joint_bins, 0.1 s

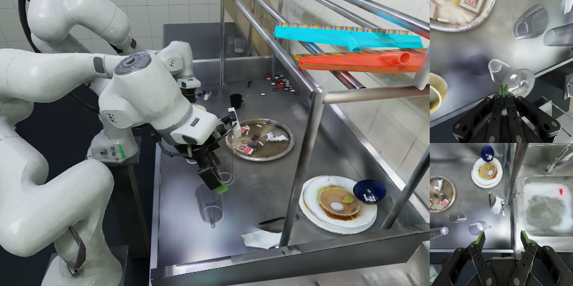R joints 141 72 -144 -162 49 117 -32, 368 -276 357, 48 1 -88, 2 -100 0, 87. L joints 34 -35 -35 -169 -48 126 54, 302 269 152, 1 -30 -95, -25 -92 29, 7. Camera 284 -774 850, 11 79 -61, 99 -13 1

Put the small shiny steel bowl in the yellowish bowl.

128 128 128 128 128 128 128 254 134 131 131 129 132 129 131 0
